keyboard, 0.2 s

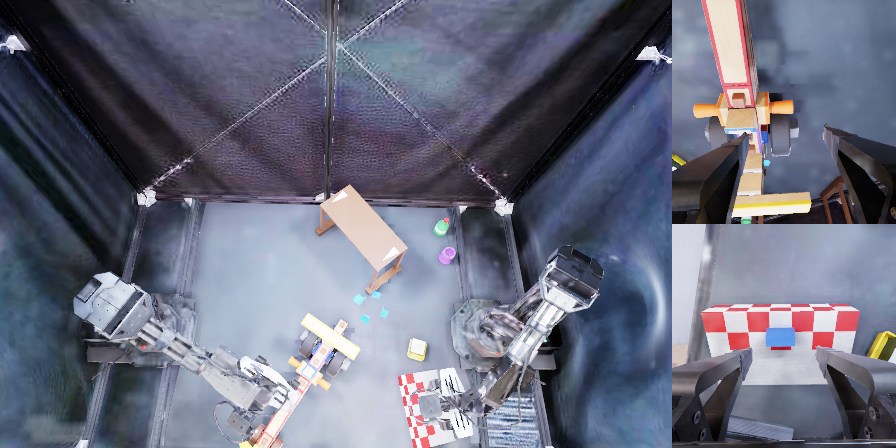R 286 1162 34, -35 93 -6, -17 0 99, 58. L -100 1076 97, 15 97 22, -84 1 53, 58. Camera 1245, 3 91 42, 100 -3 0

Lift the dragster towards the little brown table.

R> a1 r1 s1 L> d22 f28 s12 x1
